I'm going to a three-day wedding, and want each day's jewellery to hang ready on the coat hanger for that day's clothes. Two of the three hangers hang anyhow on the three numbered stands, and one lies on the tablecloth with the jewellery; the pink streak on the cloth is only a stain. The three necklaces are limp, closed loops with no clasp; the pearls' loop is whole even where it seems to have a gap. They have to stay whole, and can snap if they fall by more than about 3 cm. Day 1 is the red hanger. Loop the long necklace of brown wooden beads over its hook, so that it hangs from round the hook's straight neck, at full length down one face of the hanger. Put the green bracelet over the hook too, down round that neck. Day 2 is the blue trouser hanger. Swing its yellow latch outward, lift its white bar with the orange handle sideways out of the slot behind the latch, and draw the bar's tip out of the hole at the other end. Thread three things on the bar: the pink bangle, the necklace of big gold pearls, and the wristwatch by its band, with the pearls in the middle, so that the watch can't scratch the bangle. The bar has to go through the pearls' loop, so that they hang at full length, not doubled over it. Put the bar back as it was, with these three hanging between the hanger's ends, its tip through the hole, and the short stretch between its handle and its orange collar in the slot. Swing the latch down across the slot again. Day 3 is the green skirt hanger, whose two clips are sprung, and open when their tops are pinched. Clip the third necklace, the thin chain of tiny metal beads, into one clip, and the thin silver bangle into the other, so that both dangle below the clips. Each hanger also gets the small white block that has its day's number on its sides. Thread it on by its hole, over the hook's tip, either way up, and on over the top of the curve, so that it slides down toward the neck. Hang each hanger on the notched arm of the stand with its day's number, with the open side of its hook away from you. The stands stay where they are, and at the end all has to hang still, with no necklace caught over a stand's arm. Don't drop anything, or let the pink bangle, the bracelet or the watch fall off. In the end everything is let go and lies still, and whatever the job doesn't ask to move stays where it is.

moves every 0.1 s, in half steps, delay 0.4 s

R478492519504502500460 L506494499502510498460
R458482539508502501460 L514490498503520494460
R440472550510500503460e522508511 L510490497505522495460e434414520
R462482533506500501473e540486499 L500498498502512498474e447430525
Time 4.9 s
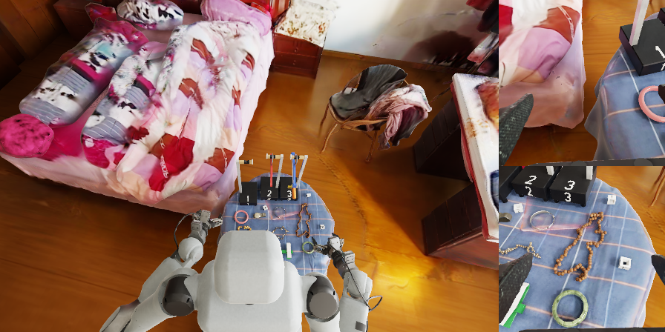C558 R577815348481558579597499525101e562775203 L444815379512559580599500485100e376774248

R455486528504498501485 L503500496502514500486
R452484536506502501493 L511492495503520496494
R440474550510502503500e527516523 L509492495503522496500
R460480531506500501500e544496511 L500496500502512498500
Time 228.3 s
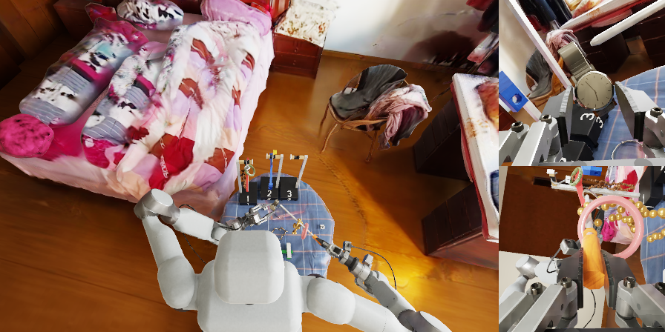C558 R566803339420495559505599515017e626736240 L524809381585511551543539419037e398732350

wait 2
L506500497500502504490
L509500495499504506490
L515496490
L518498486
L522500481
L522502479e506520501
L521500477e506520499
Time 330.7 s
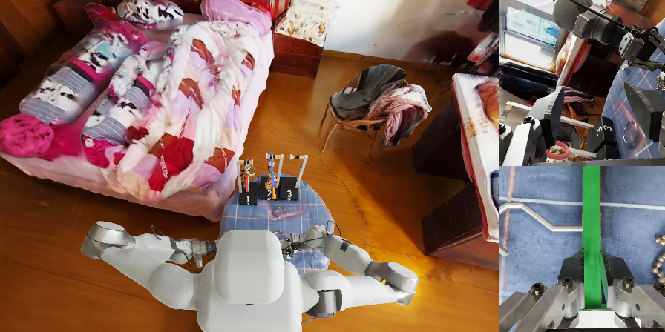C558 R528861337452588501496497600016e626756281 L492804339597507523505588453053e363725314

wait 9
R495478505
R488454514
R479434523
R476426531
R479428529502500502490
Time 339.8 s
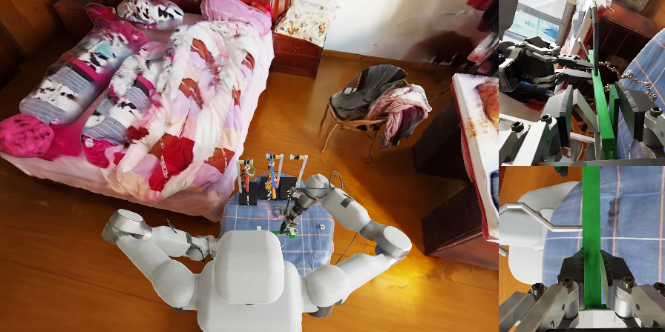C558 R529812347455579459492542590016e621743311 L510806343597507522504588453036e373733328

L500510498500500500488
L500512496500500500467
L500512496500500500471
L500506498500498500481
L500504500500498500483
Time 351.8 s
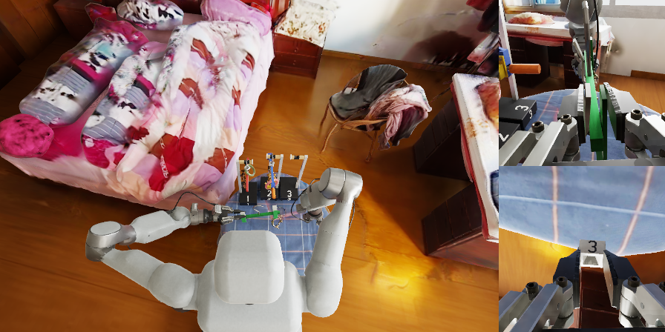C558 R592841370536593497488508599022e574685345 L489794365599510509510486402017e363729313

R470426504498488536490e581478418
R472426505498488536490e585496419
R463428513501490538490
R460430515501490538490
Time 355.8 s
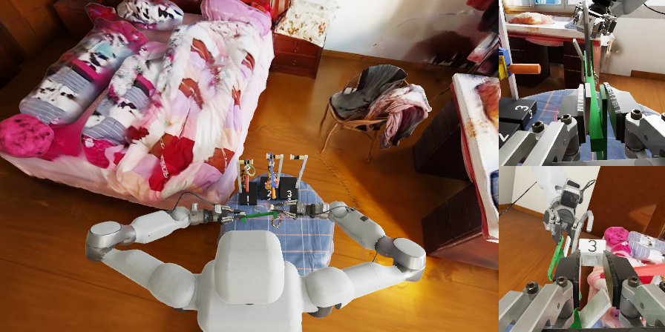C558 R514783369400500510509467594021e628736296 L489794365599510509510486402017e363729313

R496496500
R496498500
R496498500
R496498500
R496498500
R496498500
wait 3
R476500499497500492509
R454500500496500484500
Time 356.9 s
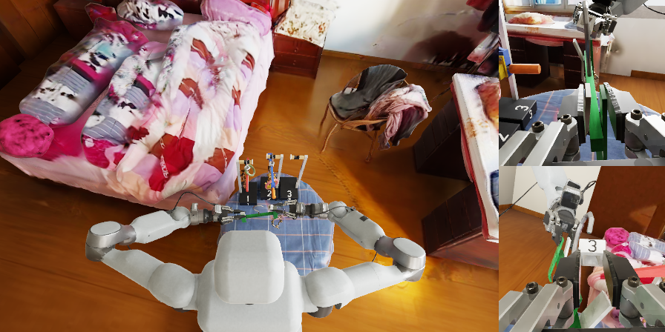C558 R514783369400500509509467594021e628735297 L489794365599510509510486402017e363729313

R455484495499498490500
R469476496e499510494
R480480498502498498500e501510492
R482480498501500494500
R484482498503498488500
R481478496504496483500
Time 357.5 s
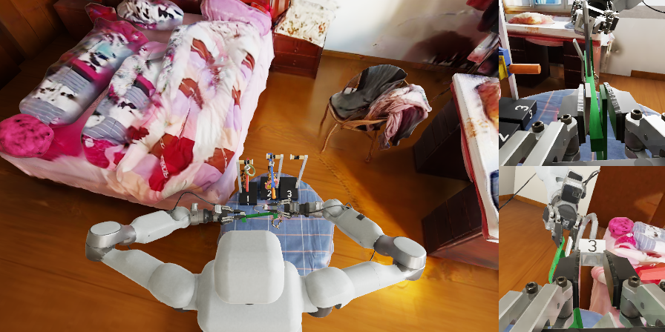C558 R507782369401508509507469595022e628735297 L489794365599510509510486402017e363729313

R484482498505496475500
R483486496504496467500 L504498498
R483486496506494463500 L504498498
R483486494506492463500 L502498498
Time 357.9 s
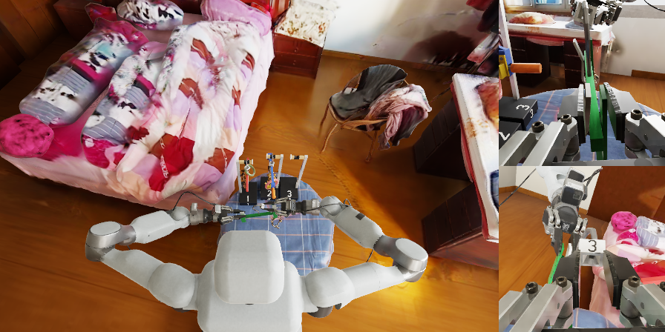C558 R503780369402518509502467594022e629734296 L489795366599510509511486402017e363729313

R483488494506492463500e493496525 L502498498
R481488494506492463500e490498533 L502498498
R483490496506494463500
R483494496506494463500
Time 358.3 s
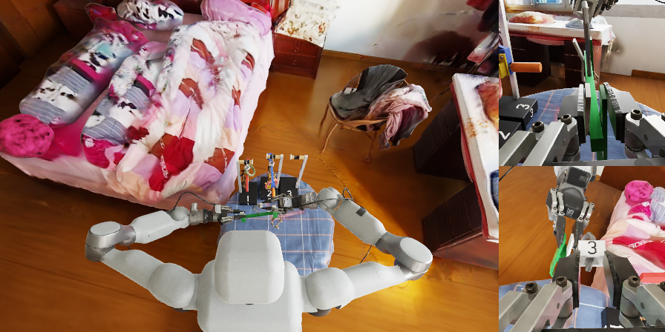C558 R502780369409541507492467594022e628731298 L489795365599510509511486402017e363729313

R485498496506494463500
R487500496506494465500
R492500497503496477500
R492500497503496475500
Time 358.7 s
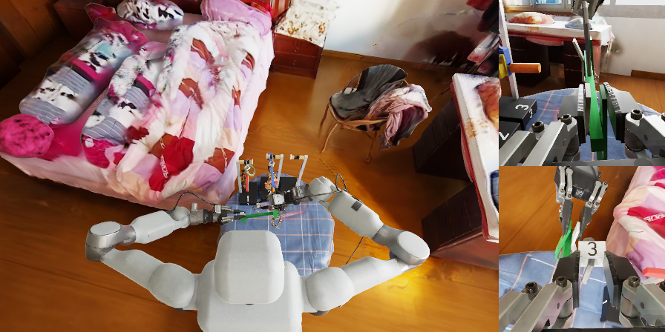C558 R500779369425566505478469592022e625728307 L489794365599510509510486402017e363729313

R494504497502496468500
R492500497503496477500
R496498499501498494500
hold
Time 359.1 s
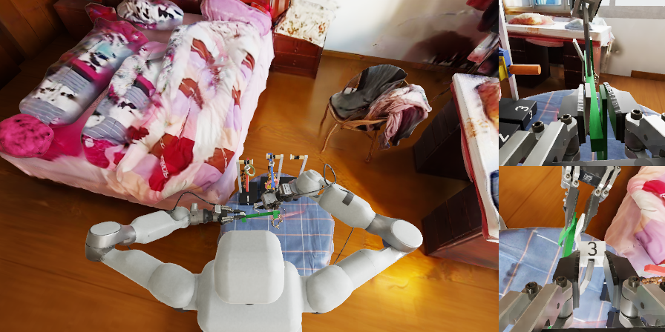C558 R499780368438578505471471591022e621725315 L489794365599510509510486402017e363729313

hold
hold
hold
hold
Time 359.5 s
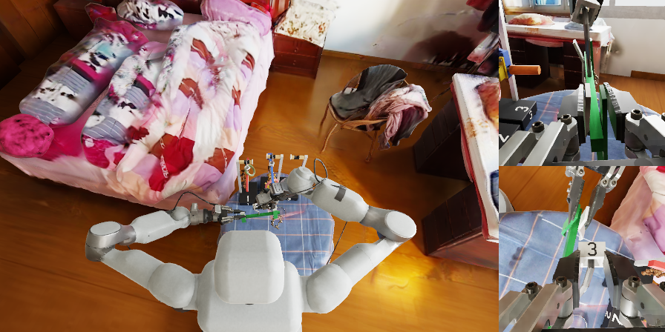C558 R498780368446584505467473590022e618722321 L489794365599510509510486401017e363729313

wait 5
R500500500500500500516
R500500500500500500516
R502500502500500498512
L502496498
R500502504 L502496498
R502502504
R502502504
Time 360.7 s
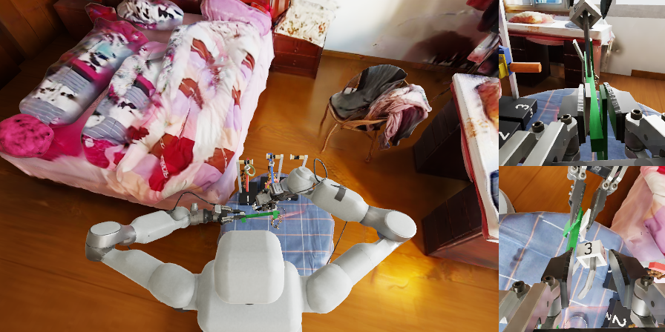C558 R497780368446584504466474590037e618722321 L489795365599510509511486402017e363729313

R521478504
R536452502
R543434507
R541434505
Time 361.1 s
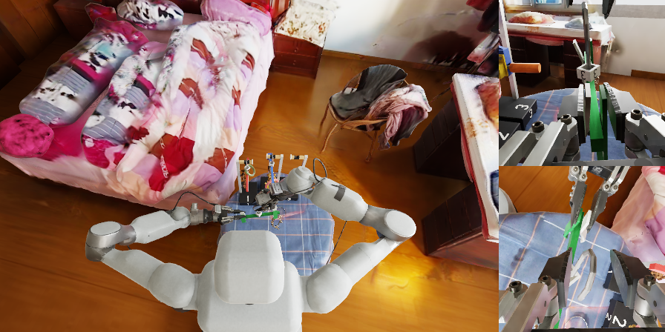C558 R497780368446584504466474590037e618721321 L489794365599510509510486402017e363729313

R550476494498510498540 Le495512489
R559516485492516497540 Le494514487
R561540474485518496540
R559546473483518496522
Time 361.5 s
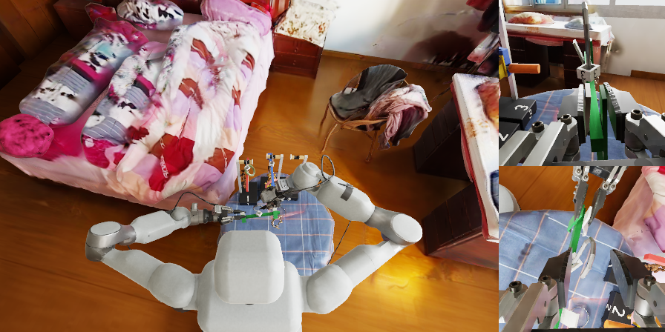C558 R506769367446584504467475591042e621719315 L490794365599510509510486401017e363729313

R559546473485520496510
R559546471485520496500
R555550475486520498500 L515496508500488502490
R556554481486520498500 L530490518502478504490e491510479
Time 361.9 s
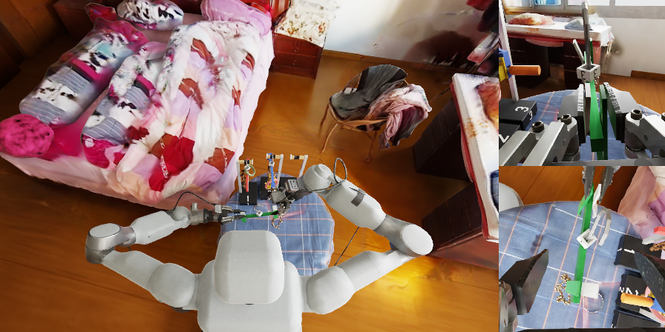C558 R516773363448586504476482595085e626720306 L490794365599510509510486401017e362730312

R556558483485522496500e514502448 L540482513502478502490e492512481
R553560487487522496500 L542478513500478500490
R549560492490522497500 L542480513500476502490
R548562494490524497500 L542480511500476502490
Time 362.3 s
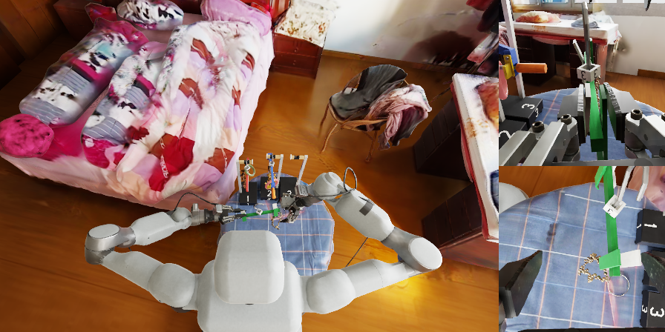C558 R528784358451587502491492599087e630722294 L493794368597512519521488403017e362731310

R542568499488526497500 L543478509500478502490
R537570506490524497500 L547480508502480502490
R537572509490524497500 L547478508502478502490
R532572514492524497500 L545480509500478502490
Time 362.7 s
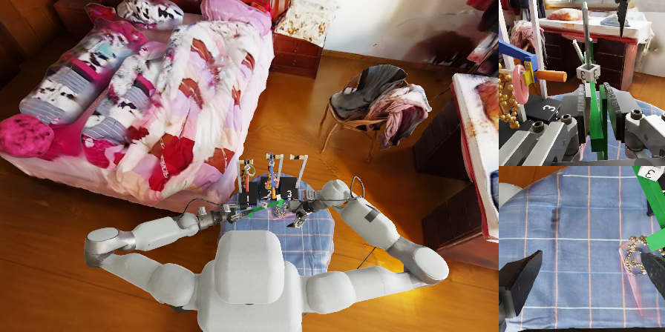C558 R537794358453588504504498600087e631723288 L499791373593514535537489408017e362733310

R527574521494524497500 L547480508502478500490
R523574521494524499500 L547480508502480500490e531540540
R515572526496522499500 L547482508500480502490e538544544
R512572531498522498500 L546478512502478502490
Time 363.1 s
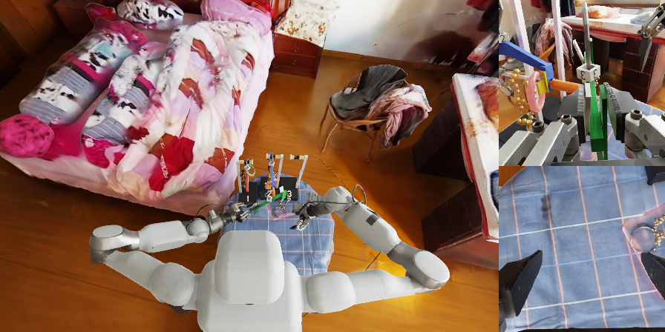C558 R543808361455589508523503597087e632724285 L507787377583516554555491417017e365737316

R508570531498520498500 L548476510502478502490
R506570534498520498500 L548480510502478502490
R501568538500518498500 L546480512502478500490
R498568536502518498500 L546480512502478500490
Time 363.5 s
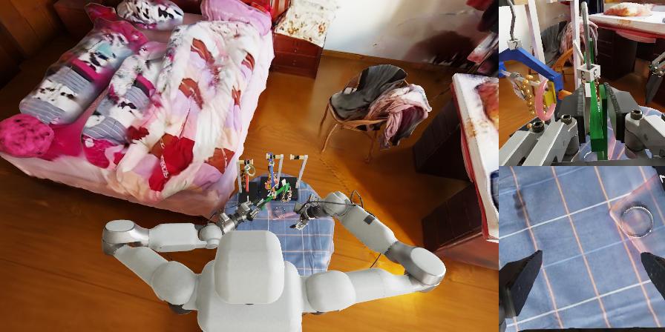C558 R545819367456589513536504593087e631726288 L514785381573517566567493426017e372743324

R497566539502518498500 L544482515500478502490
R493564539502516498500 L546482514500478502490
R493558539502514500500 L542482515502480502490e590558531
R497540525500510500500 L529488508502486502490e560548513
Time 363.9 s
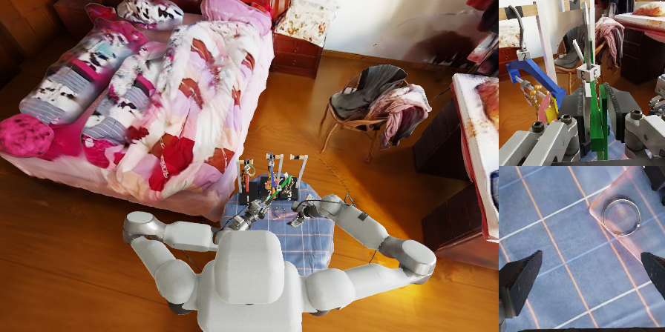C558 R544832376459589520548502588087e629730295 L521782384560517578579495439017e386752335

R500532520502508498500 L521490509502488500490
R499528524502508498500 L520490512502488500490
R496528519500508500500 L523490509502490502490
R500524518502506500500e491498523 L517494508500492502490e539544491
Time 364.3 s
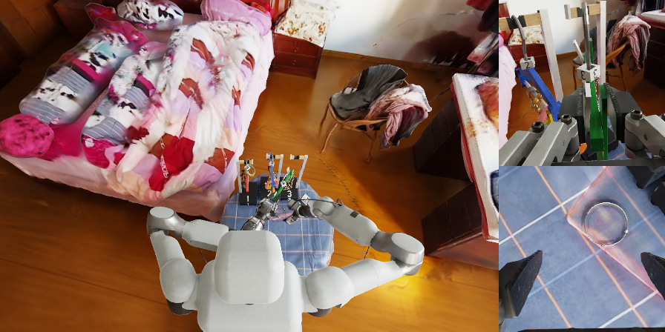C558 R542842383462589526557501582087e626735302 L529779387548518586588497452017e403761343

R500520514502504498500e491494521 L515494506500492500490e530550482
R503518510500504498500 L509496505500492498490
R503514510 L511494505
R505516507500504498500 L509494505502496502490e518532484
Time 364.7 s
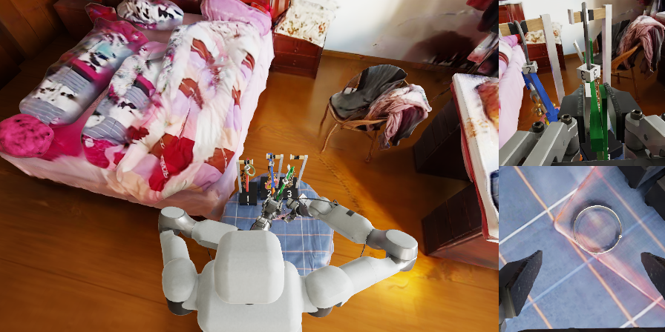C558 R540846387462588529560500580087e625737306 L532778389542518589590499457017e410766344

R503514506 L509494505e521542475
R500514504500502498500e494492515 L508498501500494500490
R503514506502504500500e494488517 L506496503
R504510501 L506496501
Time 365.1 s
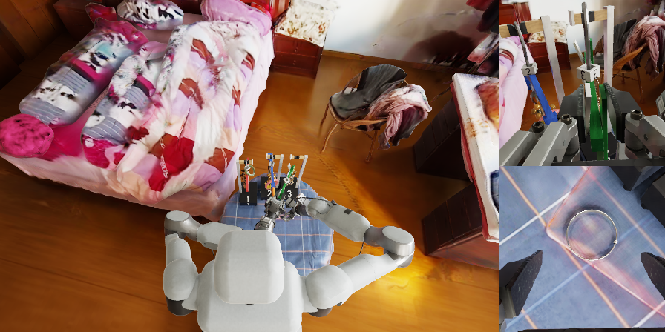C558 R540848390464588530562499578087e624736309 L533777390539517591592499461017e415772341

R508506499 L502498502e504518485
R504502500 Le502518486
R504502500
R504502500 L502496502
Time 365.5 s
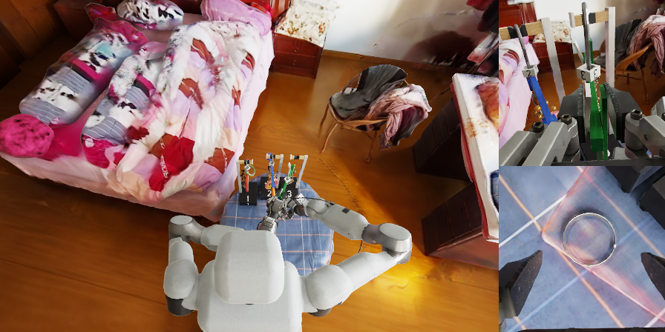C558 R539850390464588531563499577087e623736311 L534777390536518591593499463017e418777339

R504502500 L502496502
R504502500
R504502500
R504502500
